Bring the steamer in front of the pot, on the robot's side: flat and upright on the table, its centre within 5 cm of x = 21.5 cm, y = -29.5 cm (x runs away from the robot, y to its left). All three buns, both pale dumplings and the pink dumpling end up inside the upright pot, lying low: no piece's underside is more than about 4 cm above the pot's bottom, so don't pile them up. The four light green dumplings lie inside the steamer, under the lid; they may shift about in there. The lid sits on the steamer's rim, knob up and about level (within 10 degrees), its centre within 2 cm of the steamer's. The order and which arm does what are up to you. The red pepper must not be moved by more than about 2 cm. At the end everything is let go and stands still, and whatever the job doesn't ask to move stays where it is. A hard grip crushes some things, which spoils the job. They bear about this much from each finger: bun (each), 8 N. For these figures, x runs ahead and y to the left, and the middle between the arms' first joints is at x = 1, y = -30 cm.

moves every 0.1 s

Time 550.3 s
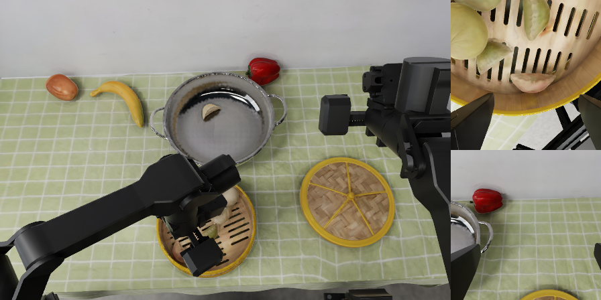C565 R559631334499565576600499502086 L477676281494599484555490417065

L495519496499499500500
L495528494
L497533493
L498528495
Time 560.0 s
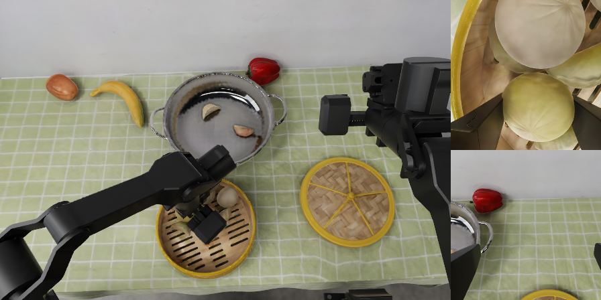C565 R559631334499565576600499502086 L476692301494600507570509429046

hold
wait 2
L500489500
L500480498
L502468498
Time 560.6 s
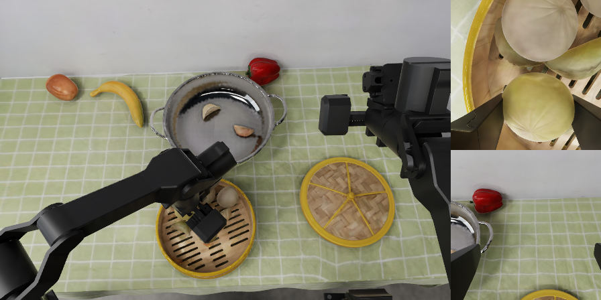C565 R559631334499565576600499502086 L476687301493600506570509429046

L503463497
L502464498
L501469498
L501483499
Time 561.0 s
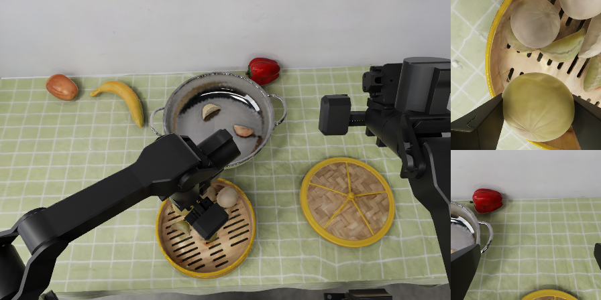C565 R559631334499565576600499502086 L477674300493600507570509429046

L500494499
hold
hold
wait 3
L505498511502500498500
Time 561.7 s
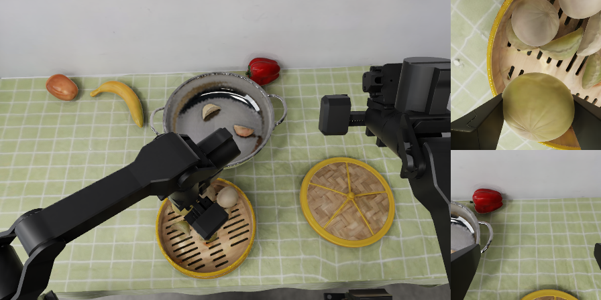C565 R559631334499565576600499502086 L477673300494600507570509429046

L509496523504501496500
L515496537506501494500
L518498546508501492500
L521499551509501491500
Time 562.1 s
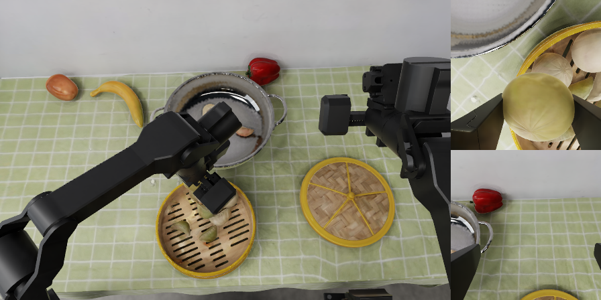C565 R559631334499565576600499502086 L483672316503599516570509429046

L522499553510502492500
L522498553509502492500
L522498553509501491500
L521498554509501491500
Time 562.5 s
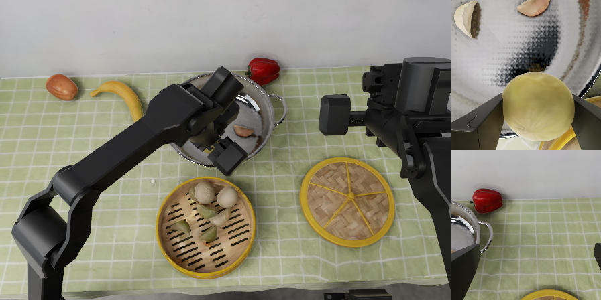C565 R559631334499565576600499502086 L492671337515595528570510429046

L522498553510502491500
L522500553510502491500
L522502553510502490500
L521513550511502490500
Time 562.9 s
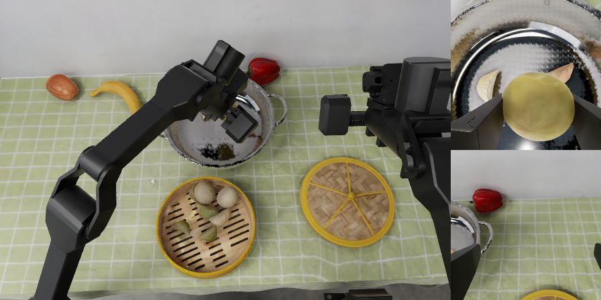C565 R559631334499565576600499502086 L501672358528587540570511429046

L520523546511502490500
L516537534507501494500
L511543523503501497500
L507539512
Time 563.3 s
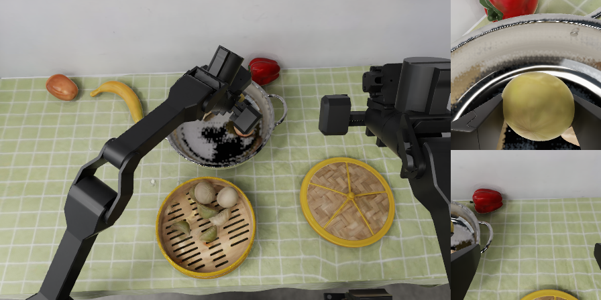C565 R559631334499565576600499502086 L506687371535581547570511429046

L504532506
L502522503
L501517502
L500508501500500500513
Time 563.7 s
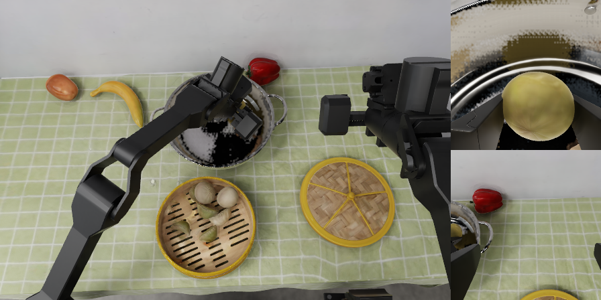C565 R559631334499565576600499502086 L507695372535581547570511429050

L500504501500500500513
L501500500500500500506
hold
hold
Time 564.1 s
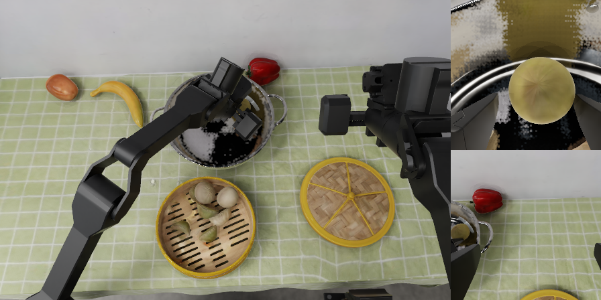C565 R559631334499565576600499502086 L507695372535581547570511429058

hold
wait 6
L499489499
L498478497
L496463493
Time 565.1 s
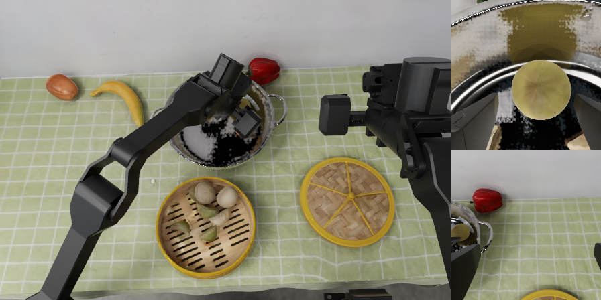C565 R559631334499565576600499502086 L506690371535581547570511429058

L496453489500500501500
L494457474497500505500
L494464462494500509500
L494479452493500510500
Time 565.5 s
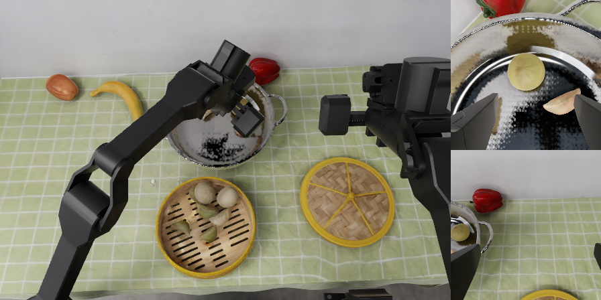C565 R559631334499565576600499502086 L505674360529586542568513428058

L494490448493499510500
L495498446494500510500
L495501445494500509500
L494502445494500509500
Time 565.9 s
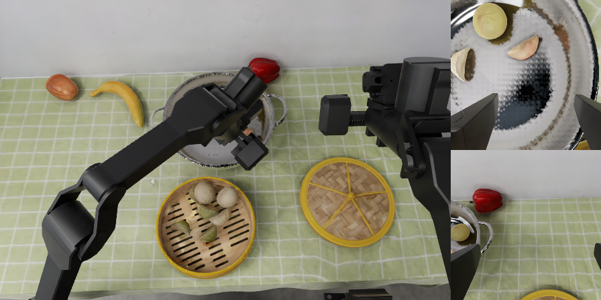C565 R559631334499565576600499502086 L503673338517592535566515426058

L494503444494499509500
L494504445494499509500
L495506445494500509500
L495506453495500508500
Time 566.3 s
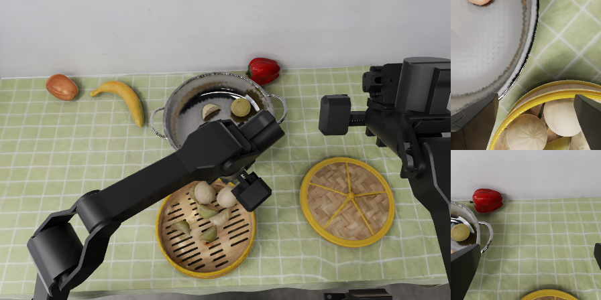C565 R559631334499565576600499502086 L501674316505596527564517425058

L495506460496500506500
L496506471497500505500
L497505477498500504500
L499501488
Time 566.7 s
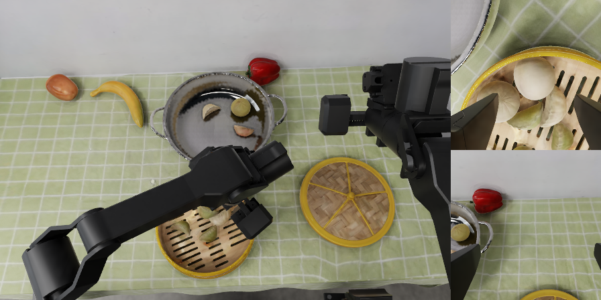C565 R559631334499565576600499502086 L500676304499597523563519424058

L499501496
hold
hold
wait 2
L501508504504499503500
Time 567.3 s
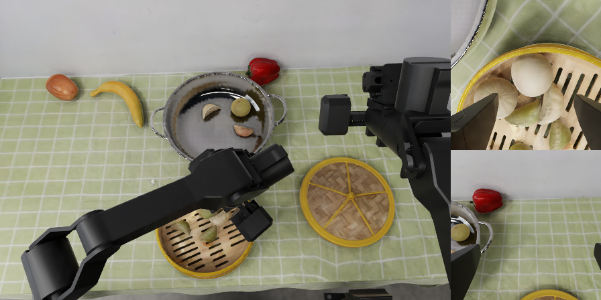C565 R559631334499565576600499502086 L500676304498597524563520425058

L502517505508498506500
L501525507506498506500
L499529509503498503500
L498524509
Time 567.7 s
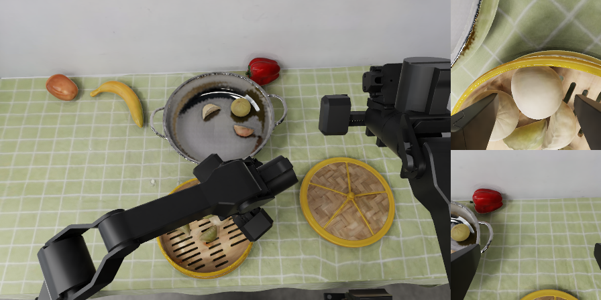C565 R559631334499565576600499502086 L500686307492595530564528428058

L499518506
L500512504
L499511503
L499506502499500500495
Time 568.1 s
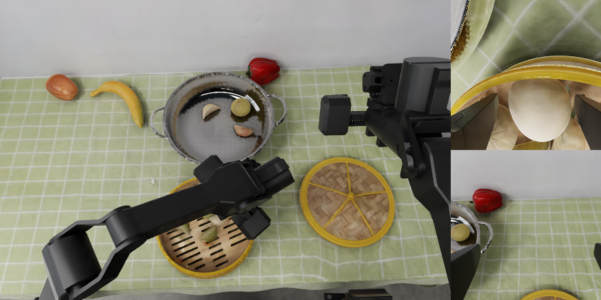C565 R559631334499565576600499502086 L499690309492595531564529428057

L500503500499500500495
L501500500500500500495
L500501500500500500495
L500501500500500500495
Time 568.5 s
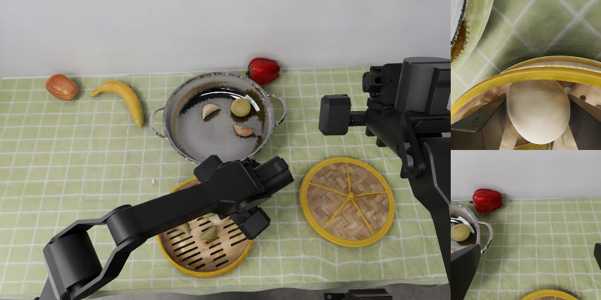C565 R559631334499565576600499502086 L499691309492595530563528428044

L500501500500500500496
hold
hold
L500500500500500500505
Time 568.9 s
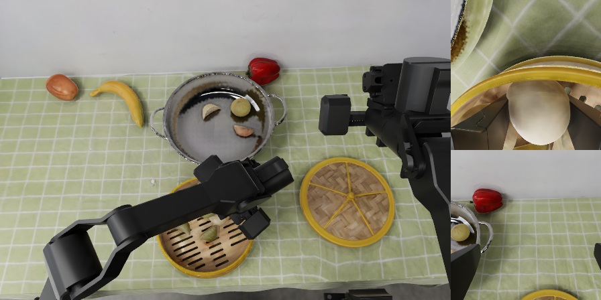C565 R559631334499565576600499502086 L499691309492595530563528428039

hold
hold
hold
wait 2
L501489497
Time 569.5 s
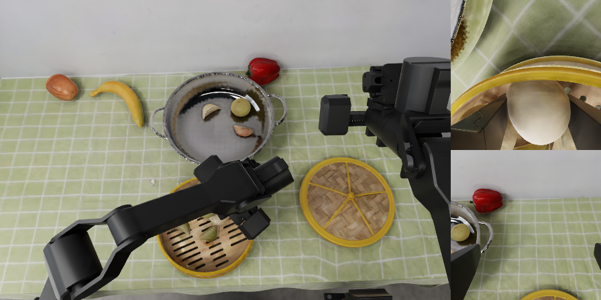C565 R559631334499565576600499502086 L499691309492595530563528428041

L501480494
L503468491
L502463489
L502465491
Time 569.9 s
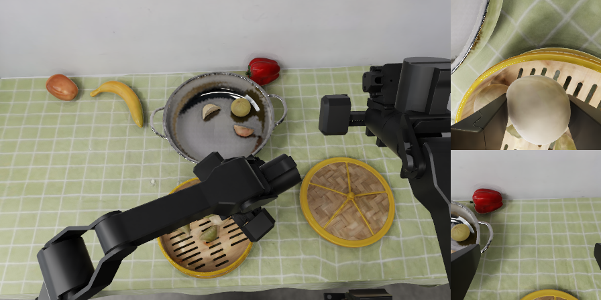C565 R559631334499565576600499502086 L500679305492595530563528428041

L501470492
L500483496
L500493499
hold
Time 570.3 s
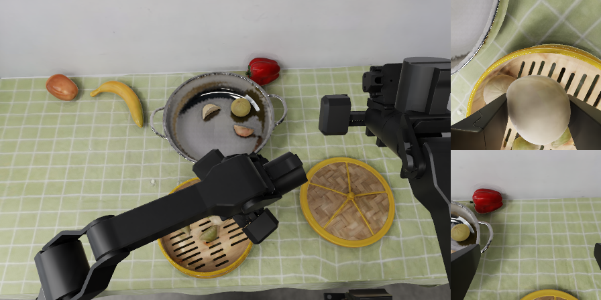C565 R559631334499565576600499502086 L501673304492595530563528428041

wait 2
L499498513500501498500
L497496525500502497500
L495496540500504495500
L495498548500505494500
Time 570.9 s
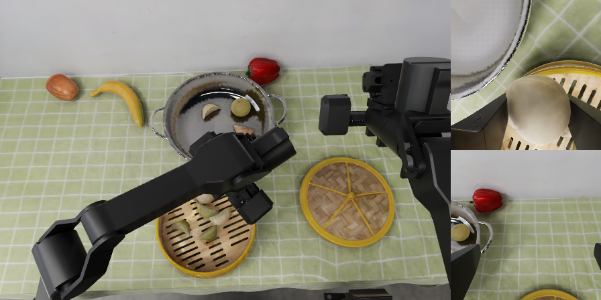C565 R559631334499565576600499502086 L499672315498595530562525426041

L493499555500506493500
L493498557500505493500
L493499556500506493500
L493500557500506493500
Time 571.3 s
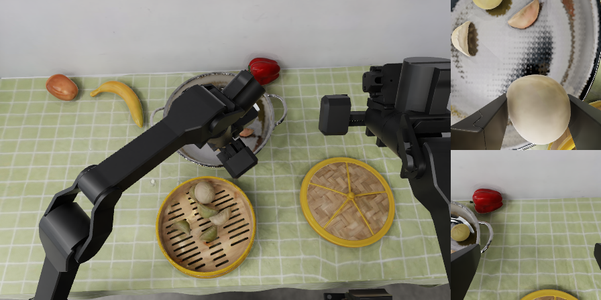C565 R559631334499565576600499502086 L496672338509595530559519421041

L495511553500506492500
L497520550500506491500
L499535538500505494500
L502543527500503497500
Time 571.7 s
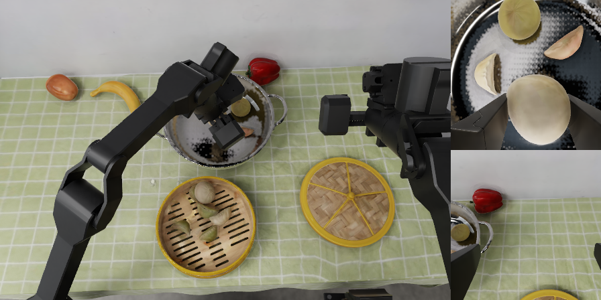C565 R559631334499565576600499502086 L495682356520594529554514417041

L503540514
L502533508
L501521504
L502516502
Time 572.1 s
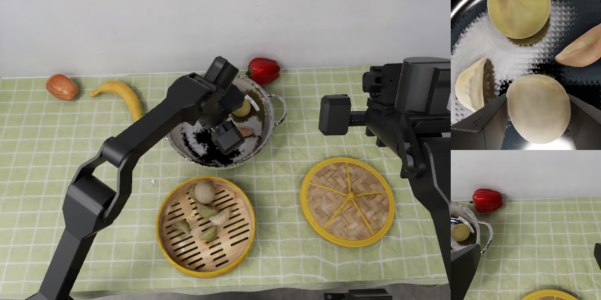C565 R559631334499565576600499502086 L495695359520594528554513417041

L501507501500500500515
L501502500500500500516
L500500500500500500506
hold
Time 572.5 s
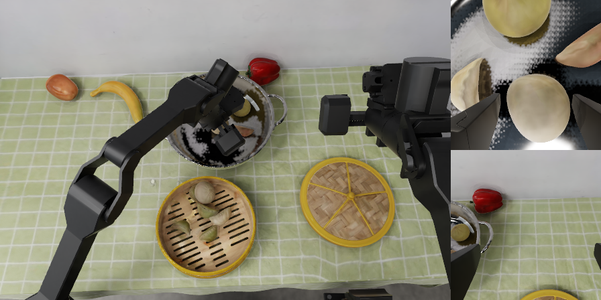C565 R559631334499565576600499502086 L496696359520594528554513417055

hold
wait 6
L499487499
L498474497
L497459490500498500500
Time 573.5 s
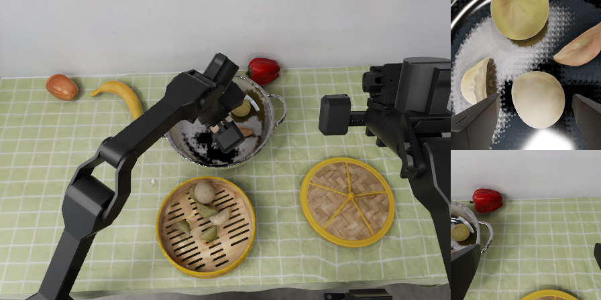C565 R559631334499565576600499502086 L495689358520594528554513417055

L495451485500496501500
L494457469499487505506
L493466457498479507506
L494484446498476508500
